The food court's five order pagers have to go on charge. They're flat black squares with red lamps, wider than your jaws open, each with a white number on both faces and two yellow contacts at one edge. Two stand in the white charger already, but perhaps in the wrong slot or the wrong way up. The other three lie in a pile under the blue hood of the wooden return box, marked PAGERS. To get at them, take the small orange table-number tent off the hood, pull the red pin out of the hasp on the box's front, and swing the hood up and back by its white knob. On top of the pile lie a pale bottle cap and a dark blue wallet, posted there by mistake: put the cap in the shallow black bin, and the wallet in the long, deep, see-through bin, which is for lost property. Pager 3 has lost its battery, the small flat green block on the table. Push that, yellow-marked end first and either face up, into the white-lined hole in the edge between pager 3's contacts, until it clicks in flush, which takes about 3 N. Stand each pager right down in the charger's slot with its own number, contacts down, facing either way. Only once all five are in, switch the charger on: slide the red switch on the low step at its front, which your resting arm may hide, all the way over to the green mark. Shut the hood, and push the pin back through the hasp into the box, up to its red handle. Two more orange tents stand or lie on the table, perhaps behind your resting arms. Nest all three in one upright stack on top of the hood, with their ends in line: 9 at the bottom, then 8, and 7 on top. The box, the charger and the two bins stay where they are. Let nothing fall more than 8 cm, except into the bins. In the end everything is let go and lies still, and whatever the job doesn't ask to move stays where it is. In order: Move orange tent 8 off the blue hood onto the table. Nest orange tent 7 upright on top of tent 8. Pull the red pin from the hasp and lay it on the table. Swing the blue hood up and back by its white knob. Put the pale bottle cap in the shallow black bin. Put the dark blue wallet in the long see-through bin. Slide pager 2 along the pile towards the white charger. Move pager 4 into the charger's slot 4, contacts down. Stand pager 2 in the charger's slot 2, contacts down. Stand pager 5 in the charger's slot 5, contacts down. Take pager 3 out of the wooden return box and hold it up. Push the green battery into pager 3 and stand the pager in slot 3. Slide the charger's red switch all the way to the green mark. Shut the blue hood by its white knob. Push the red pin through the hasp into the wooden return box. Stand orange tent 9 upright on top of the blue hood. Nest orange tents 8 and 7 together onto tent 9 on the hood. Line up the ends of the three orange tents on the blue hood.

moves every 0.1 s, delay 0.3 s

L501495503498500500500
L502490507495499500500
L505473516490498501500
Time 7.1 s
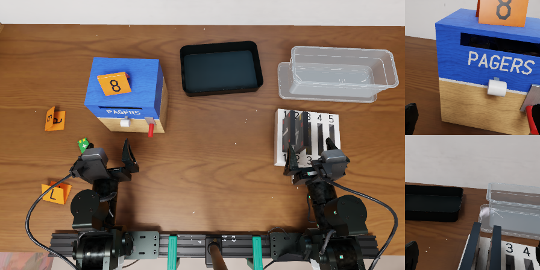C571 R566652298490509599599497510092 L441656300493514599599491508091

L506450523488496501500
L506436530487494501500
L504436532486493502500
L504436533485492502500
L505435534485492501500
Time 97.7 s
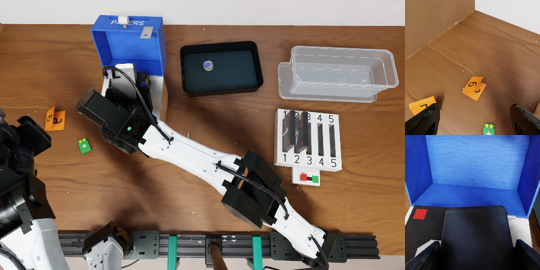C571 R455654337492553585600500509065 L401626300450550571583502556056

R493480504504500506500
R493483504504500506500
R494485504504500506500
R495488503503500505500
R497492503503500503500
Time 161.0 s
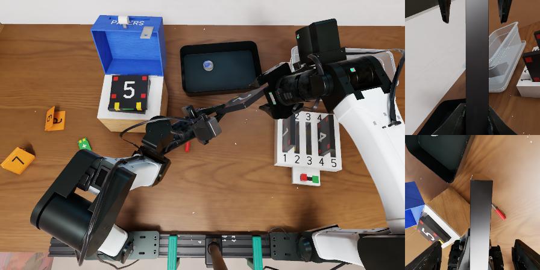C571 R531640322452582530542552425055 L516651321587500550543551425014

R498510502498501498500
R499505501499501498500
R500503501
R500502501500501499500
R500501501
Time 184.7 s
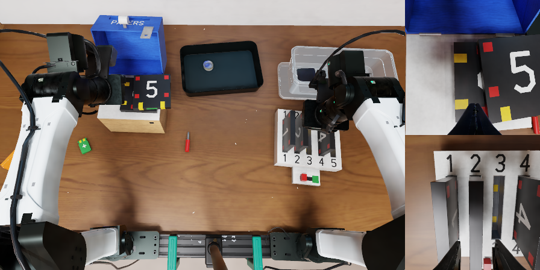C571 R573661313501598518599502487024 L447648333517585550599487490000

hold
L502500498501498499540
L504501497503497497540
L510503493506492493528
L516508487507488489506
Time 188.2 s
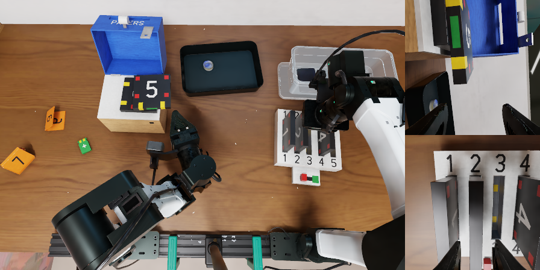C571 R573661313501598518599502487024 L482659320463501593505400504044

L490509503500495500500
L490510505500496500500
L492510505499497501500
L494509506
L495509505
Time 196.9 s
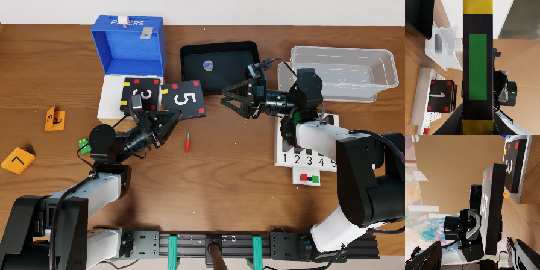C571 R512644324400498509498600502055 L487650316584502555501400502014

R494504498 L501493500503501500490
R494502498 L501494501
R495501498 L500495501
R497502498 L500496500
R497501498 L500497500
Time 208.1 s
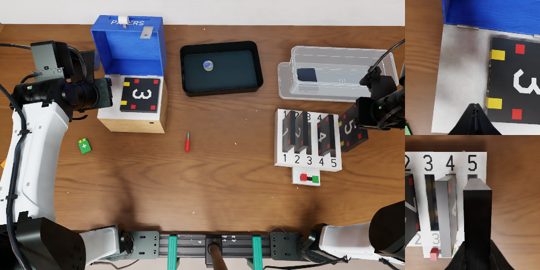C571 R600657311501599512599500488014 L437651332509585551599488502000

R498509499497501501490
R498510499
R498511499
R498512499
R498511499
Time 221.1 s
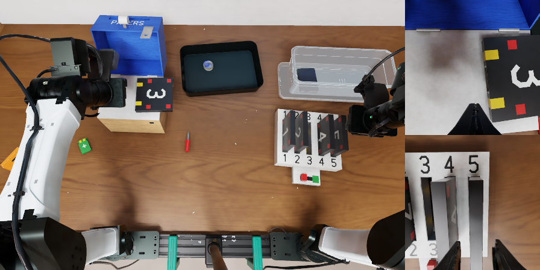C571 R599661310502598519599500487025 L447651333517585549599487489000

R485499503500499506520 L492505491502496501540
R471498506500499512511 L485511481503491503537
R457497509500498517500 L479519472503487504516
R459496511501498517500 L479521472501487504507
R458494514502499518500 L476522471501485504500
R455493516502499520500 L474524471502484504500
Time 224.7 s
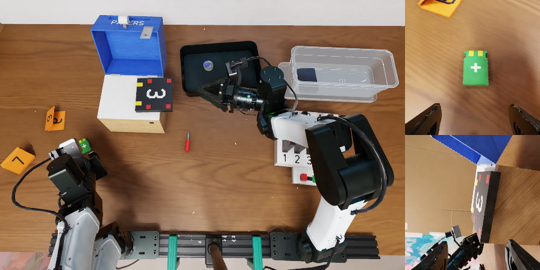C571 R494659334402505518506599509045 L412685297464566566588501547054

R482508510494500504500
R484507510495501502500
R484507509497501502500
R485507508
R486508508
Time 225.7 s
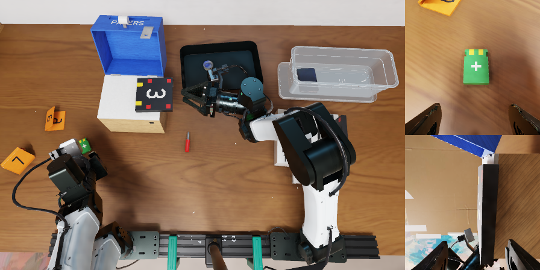C571 R485661335401498516498600500045 L412686296464567565588501547054

R494511506
R493510505
R493510505
R495508504
R497504502
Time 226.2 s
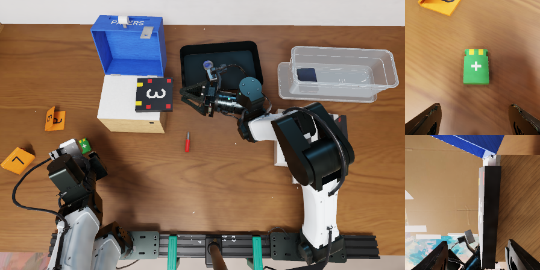C571 R484662335401498517498600500045 L412686296464567565588501547054

R499501502
hold
hold
hold
hold
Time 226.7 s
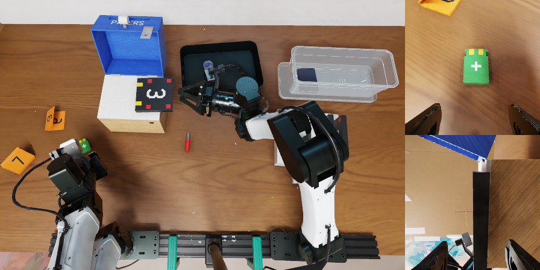C571 R483664336401499517499600499045 L412686296464567565588501547054

hold
R495502500
R490503501
R484503502
R483502503
R485500503
R489500504
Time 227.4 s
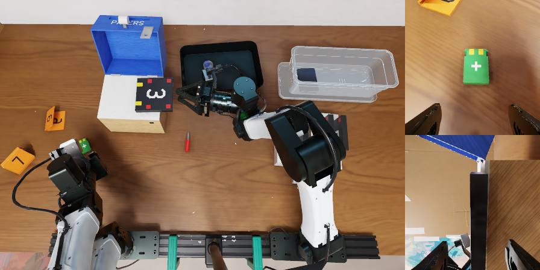C571 R479665336401499516499600498045 L412686296464567565588501547054

R492499504
R493500504
R493500503
R492500502
R492500502
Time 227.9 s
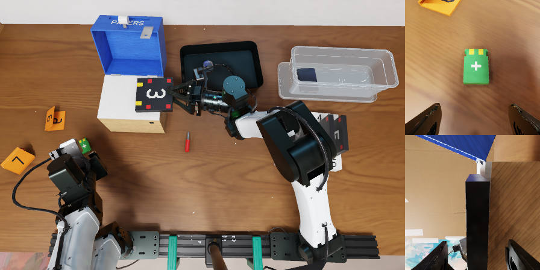C571 R474665337401499516499600498045 L412686296464567565588501547054

R495500502
R498500502
hold
hold
hold
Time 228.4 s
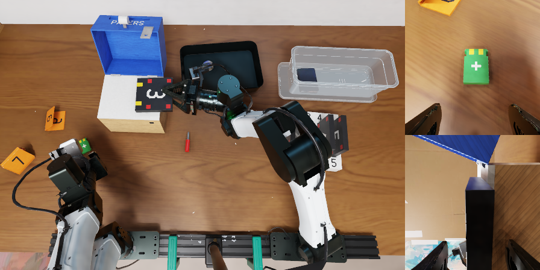C571 R472665338401499516499600498045 L412686296464567565588501547054

hold
R500501500500500501491
R500501500500500501491
R500500500500500501482
R500498500500500500482
R500497500500500501482
R500497500501500501486
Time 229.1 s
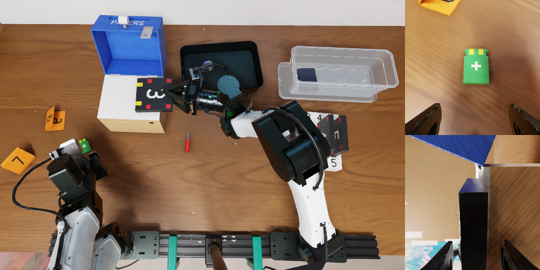C571 R472666338401499516499600498030 L412686296464567565588501547054

R501499500500500500488
R501501499500500500489
R501501499500500500494
R501500499500500500494
R501501499500500500494
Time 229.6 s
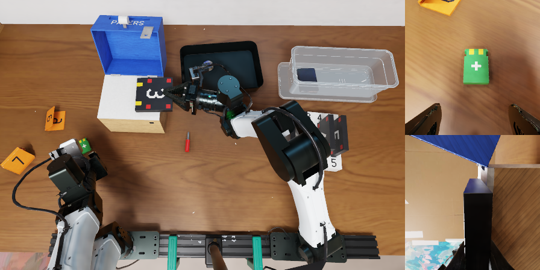C571 R472665338401498516498600499014 L412686296464567565588501547054

R500501499
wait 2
L497501506501500500500
L494502513502501501500
L490506519
L488507522
L489505520
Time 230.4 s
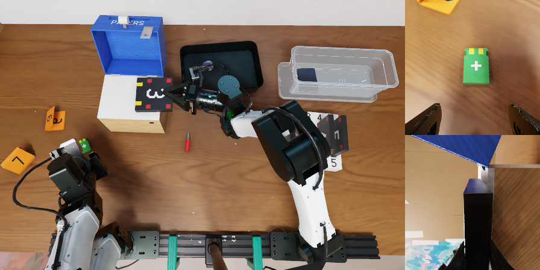C571 R472665338401498516498600499014 L412687298464567565588501547054

L489500521504500502500
L489497521505500502500
L491499518503500501500
L491497517503500501500
L491494517504500502500
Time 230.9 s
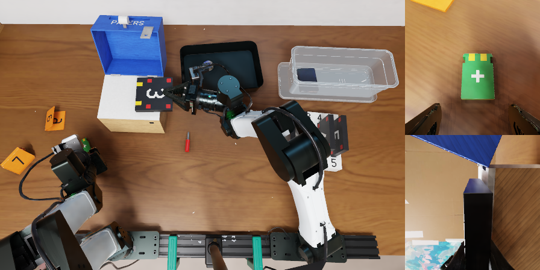C571 R472665338401498517498600499014 L409693302464567565588502547054

L492494516504500502500
L494494512504500501500
L496495508
L497496506502500501500
L498497505
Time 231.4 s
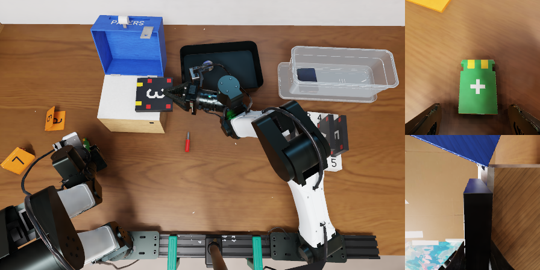C571 R472665338401498517498600499014 L408695304464567565588502547054

L498497505
L499497504
L499497504501500500491
L499497504501500500491
L499497504501501500482
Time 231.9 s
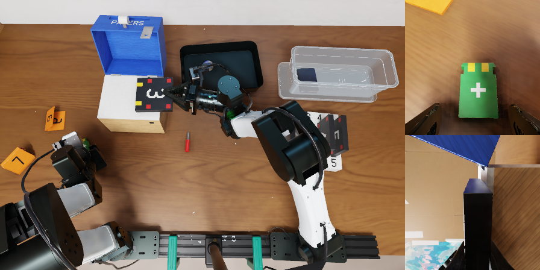C571 R472665338401498517498600499014 L408695305464567565588502547052

L499497504501500500482
L499497504501500500482
L499497504501501500482
L499497504501501500482
L499497504501501500491
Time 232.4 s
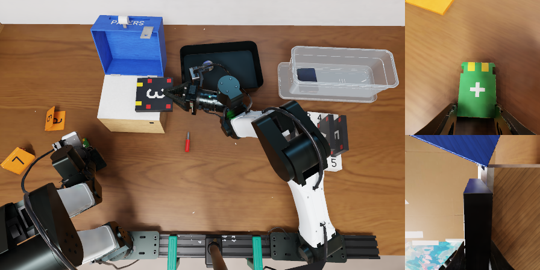C571 R472665338401498517498600499014 L407695305464567565588502547029

L499497504501500500491
L499498503501500501491
L499499502
hold
hold
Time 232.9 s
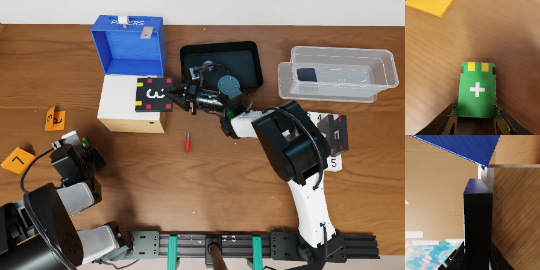C571 R472665338401498517498600499014 L407695305465567565589501546029

hold
hold
hold
hold
L500500499500500500514
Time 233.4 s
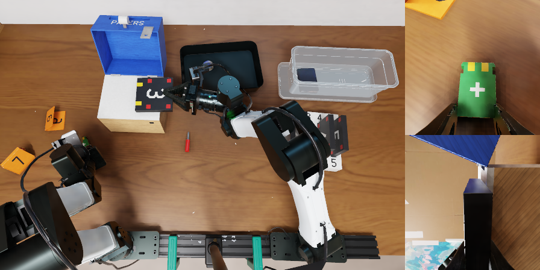C571 R472665338401498517498600499014 L407695306465567566589501546029

L500500499500500500510
L501500499500500500506
hold
hold
hold
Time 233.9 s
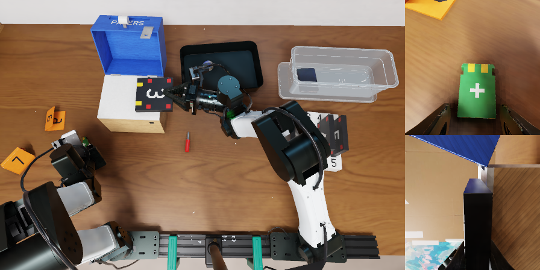C571 R472665338401498517498600499014 L407695306464566566589501546039

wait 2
L499500501
L499500502
L498500503
L497500505
L497500504
L497499505
L498498504
L498498504
L498498504
L498498504
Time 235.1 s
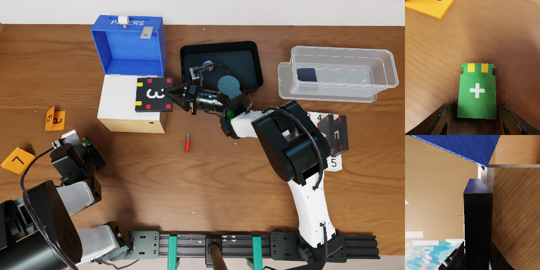C571 R472665338401498517498600499014 L407695306464566566589501546039

L498499503500500500491
L499500501500500499491
L500501500500500499482
L501502500499500499482
L501502499499500499482
L501501499499500500491
L501502499500500500491
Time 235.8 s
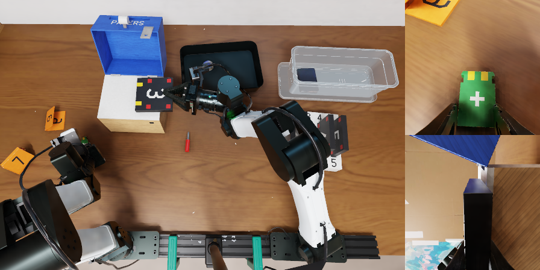C571 R472665338401498517498600499014 L406694307464566566589501546029

L501502499500500500491
L501502498
L501502498
L501502498
L501502498
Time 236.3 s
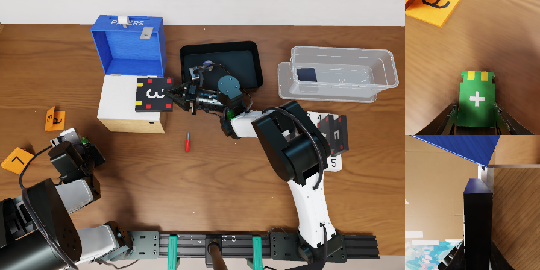C571 R472665338401498517498600499014 L406694307464566566589501546029

L501502498
L501502498
L501502498
L501502498
L501502498
L501501498
L501501498
L501501498
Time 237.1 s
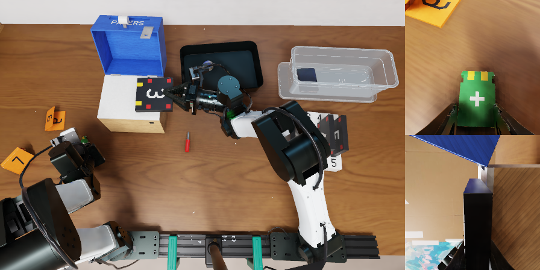C571 R472665338401498517498600499014 L406694308464566566589501546029

R502496500 L501494498
R503493500 L502486498
R511486499 L505472497500504500490
R519480498 L507459499502507501490
R519479499 L503457506505508503490
R525473497500498500490 L503449511509512504490
R533467496501497501490 L508448507508517504490
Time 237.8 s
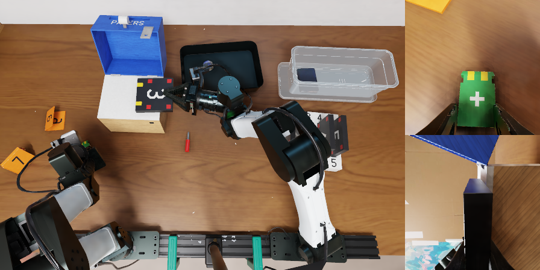C571 R473665337401499517499600498014 L410693302469573561589501545029

R535464495502497501490 L511448506508518504490
R540455486504492502490 L515441508509523505490
R542445475506486503490 L520438506508526505490
R540441471508483504490 L523438507510529505490
R536444472508483504490 L523439510511531505490
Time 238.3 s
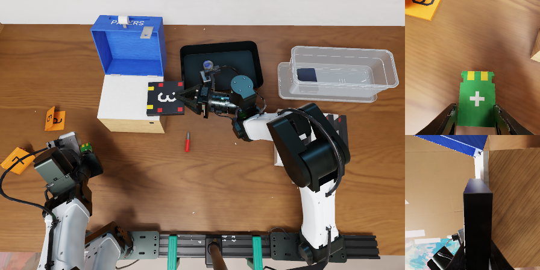C571 R485662333401503513502600491014 L416679298483573566596499527029

R523458479507488503490 L524447513510532505490
R513470486506492502490 L525452516510533505490
R508476493505495502490 L526459520510533504490
R507477497506497502490 L526465521509532504490
R507476499506499502490 L526468521509532503490
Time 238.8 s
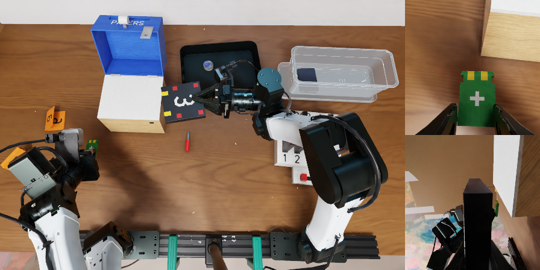C571 R494652326400500500500600493014 L425666298505572569600497496029

R507476501506499502490 L527468521509532503490
R506479501505500502490 L526468522510532503490
R504486501504500501490 L526468521510532503490
R501493502 L526469521510531502490
R500496502 L526469521511531502490
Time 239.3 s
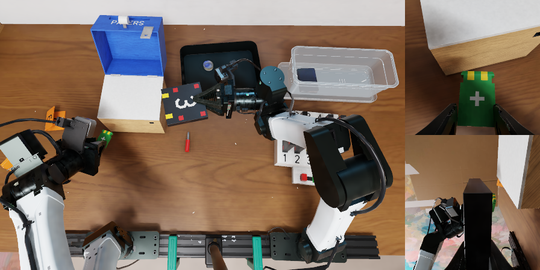C571 R495648324400499497499600496014 L435661304531571563592495460029

R500497503 L526469521511531502490
R500497503 L525470521511530502490
R499497502 L525470521512530501490
R499497502 L524471520511530500490
R499497502 L524472520511530500490
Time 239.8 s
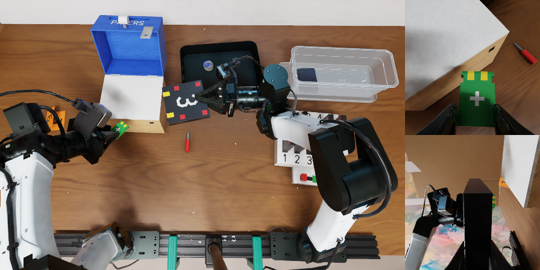C571 R496647324400499497499600497014 L446656309553571547571493430029

R499497502 L524472521512530500490
L524473521513529500490
L522475520512526499490
L516479516512519499490
L512482513511514499490
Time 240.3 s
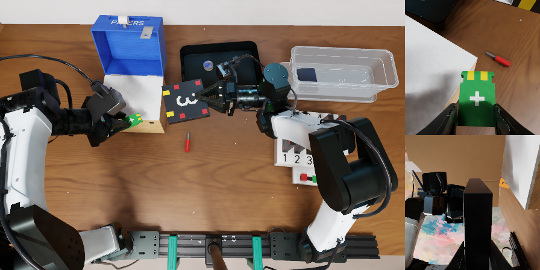C571 R495646325400499497499600498014 L455650314568569524540492409029

L512482511509510498490
L512484511508507498490
L511486510507504498490
L510486508506502497490
L510486508505501497490
